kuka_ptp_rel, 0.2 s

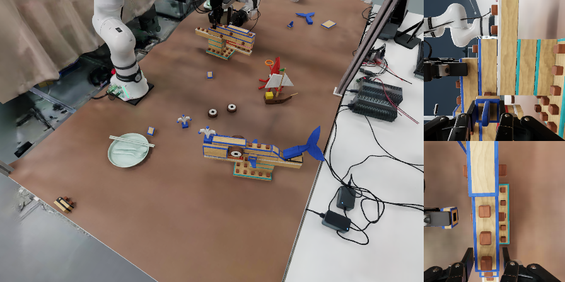R joints 68 14 0 -118 0 131 71, 213 19 173, 0 0 -100, -5 -100 0, 42. L joints -10 30 -20 -149 -113 100 -90, 263 86 124, -6 -100 0, -1 1 -100, 31. Camera 838 -1160 901, -28 50 -82, 88 48 -1

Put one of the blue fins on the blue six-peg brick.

R: GRIP(42.5)
L: PTP_REL {A1 0.02, A2 0.05, A3 -0.03, A4 0.05, A5 -0.01, A6 0.00, A7 0.02}
L: GRIP(0.5)
